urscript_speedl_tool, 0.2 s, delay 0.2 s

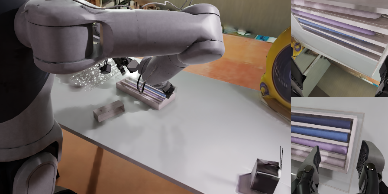R 83 583 890, 21 74 64, 83 22 -52, 62. L -74 578 1028, 56 80 -22, -51 54 67, 121. Camera 665, 0 57 82, 100 0 0

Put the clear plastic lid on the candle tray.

speedl(in_tool([0.015, -0.012, 0.020, 0.00, 0.00, 0.00]), a=5) # right
rq_move(128) # right
speedl(in_tool([-0.017, 0.016, -0.007, -0.01, -0.01, -0.01]), a=5) # left
rq_move(0) # left
